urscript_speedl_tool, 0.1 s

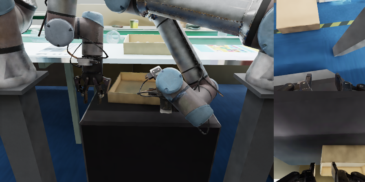R 125 372 783, 10 55 83, -99 0 11, 35. L -169 346 668, -4 97 -24, -99 0 17, 50. Camera 217, 0 41 91, 100 -1 0

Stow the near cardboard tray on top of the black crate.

halt
